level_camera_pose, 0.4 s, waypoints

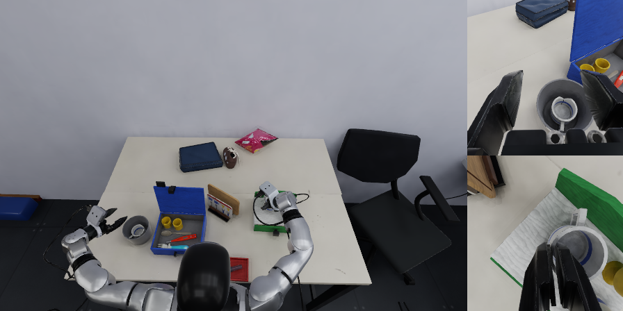R 154 897 501, -31 88 37, 75 -2 67, 6. L -425 827 417, 49 37 79, 85 0 -53, 57. Camera 1008, 1 75 66, 100 -1 0
R539724375469588537575498567006 L394707354549537579585500447057

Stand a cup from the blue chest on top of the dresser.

R538725375468587537574498567017 L394707354549537579585500447056
